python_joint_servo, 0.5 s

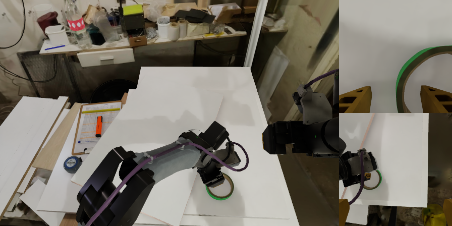R joints -13 77 98 -84 -7 -10, 272 -273 304, 47 2 -88, -1 -100 -2, 93. L joints -45 125 92 -36 12 26, 328 -144 28, 11 -39 -91, -96 -29 1, 46. Camera 6 -2 712, 65 1 -76, 1 -100 -1
right.servo_j([-0.222, 1.338, 1.710, -1.463, -0.119, -0.183])
right.gripper.move(0.093)
left.servo_j([-0.784, 2.184, 1.611, -0.625, 0.204, 0.453])
left.gripper.move(0.046)

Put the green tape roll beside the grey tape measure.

left.servo_j([-0.784, 2.184, 1.611, -0.625, 0.198, 0.452])
left.gripper.move(0.000)
